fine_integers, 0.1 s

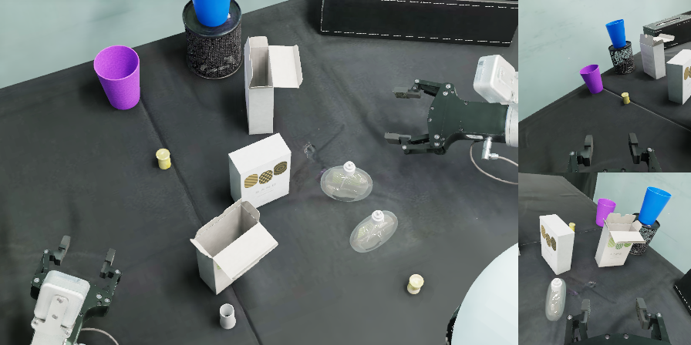R 523 -191 102, 62 72 -32, 78 -57 25, 57. L 473 245 101, 85 -48 -21, -52 -82 -23, 46. Camera 6 207 961, 50 -19 -85, -36 -93 0
52280,-19113,10168,-19543,-12295,-15842,5708,47280,24548,10079,21507,-8541,18550,4621

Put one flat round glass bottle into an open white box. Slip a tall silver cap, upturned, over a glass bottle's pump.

49923,-19668,10539,-18176,-14040,-13726,5581,41506,24396,8910,21065,-9264,17070,4549
